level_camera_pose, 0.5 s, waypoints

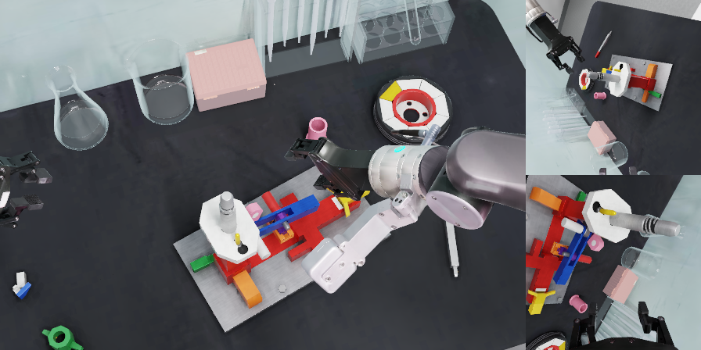R 60 847 419, -55 73 40, -64 -68 36, 50. L -254 771 355, 63 66 40, -42 73 -55, 28. Camera 1089, 0 90 44, 100 0 0
R515712355445573540436432536050 L436693339563566540458573445028

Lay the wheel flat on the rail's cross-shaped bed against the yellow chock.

R531726369442571541484441579050 L436693339563566540459573445027
